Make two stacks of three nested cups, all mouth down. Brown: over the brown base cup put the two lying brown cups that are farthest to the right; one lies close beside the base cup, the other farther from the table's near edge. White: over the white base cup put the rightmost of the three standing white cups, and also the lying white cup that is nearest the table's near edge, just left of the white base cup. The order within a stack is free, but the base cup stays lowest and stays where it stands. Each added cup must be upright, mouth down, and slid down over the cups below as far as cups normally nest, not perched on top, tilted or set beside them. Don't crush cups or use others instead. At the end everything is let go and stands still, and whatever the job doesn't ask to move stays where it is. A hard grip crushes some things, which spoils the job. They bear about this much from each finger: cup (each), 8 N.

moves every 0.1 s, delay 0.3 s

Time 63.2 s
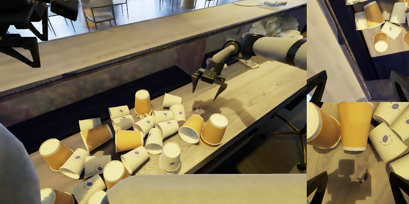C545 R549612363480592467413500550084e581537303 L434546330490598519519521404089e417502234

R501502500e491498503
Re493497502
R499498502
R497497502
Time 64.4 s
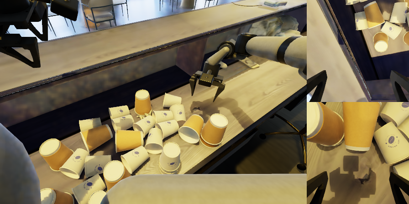C545 R549614363488593466411505545084e576536305 L434546330490598519519521404089e417502234

R498529490496506498491
R498532488495505498500
R496534486495503499500
R496532487497502498500
R499530487498502498500
R500525489
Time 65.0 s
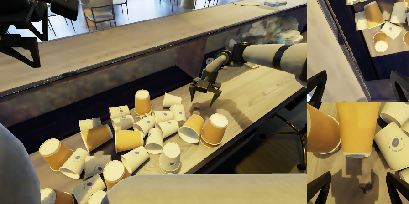C545 R547622360485592463414506551074e576539305 L434546330490598519519521404089e417502234

R499519491e495506501
R500516491498500499500e494505501
R499512494
R498508497
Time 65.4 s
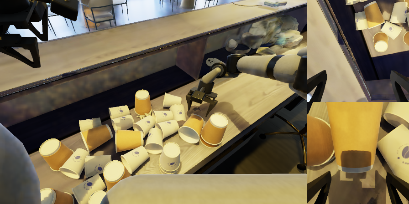C545 R546632356485591462415508553074e575543305 L434546330490598519519521404089e417502234

R499508497
R500510495
R501510495
R501511495
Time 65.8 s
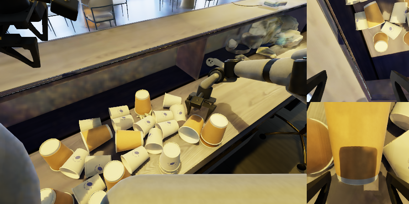C545 R545636354486591461415509553074e574545306 L434546330490598519519521404089e417502234

R501509495
R502506496
R503504497
R503504498
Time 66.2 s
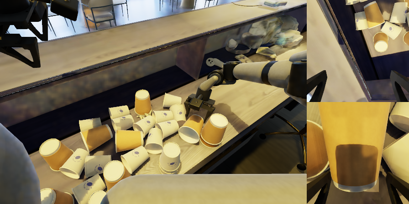C545 R544638354484591461415508553074e574546306 L434546330490598519519521404089e417502234

R503503498
R502503498
R501502499
hold
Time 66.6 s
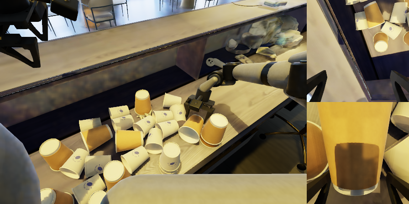C545 R544639353485591461415509553074e574546306 L434546330490598519519521404089e417502234

hold
hold
R501502498
R502504497
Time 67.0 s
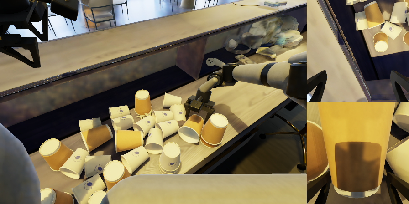C545 R545640353485591461415509553074e574546305 L434546330490598519519521404089e417502234

R501503497500500500495
R501502498500500500495
R499500499500500500495
R499500500500500500495
R499499500500500500495
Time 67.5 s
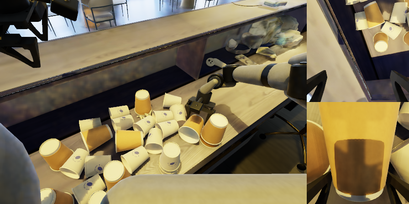C545 R545641352486591461416510553071e574547305 L434546330490598519519521404089e417502234

R499499500500500500495
hold
hold
R500499500500500500509
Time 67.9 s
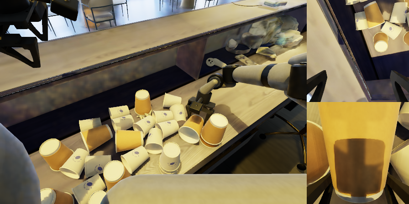C545 R545641352486591461416510553065e574547305 L434546330490598519519521404089e417502234

hold
hold
hold
hold
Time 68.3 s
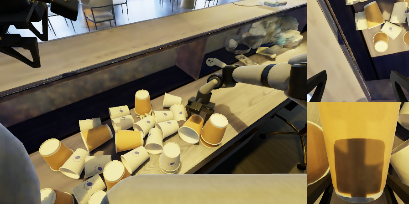C545 R545641352486591461416510553064e575546305 L434546330490598519519521404089e417502234

R500486509505497501500
R499471517510495503500
R500457529516493504500
R502453533518491504500
R504459532518491504500
R504463531518491505500
